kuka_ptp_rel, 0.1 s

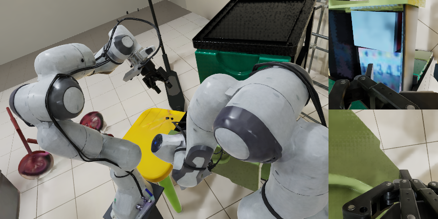R joints 26 1 46 -152 -38 133 65, 185 11 566, 36 -33 -87, -51 72 -48, 0. L joints 4 -28 8 -139 -27 101 23, 375 266 826, -5 -53 -85, 8 84 -53, 88. Camera -303 -283 1457, 57 50 -65, 47 -85 -24

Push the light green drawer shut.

R: PTP_REL {A1 -0.61, A2 0.62, A3 -0.90, A4 0.52, A5 -1.99, A6 -0.13, A7 0.27}
R: GRIP(0.0)
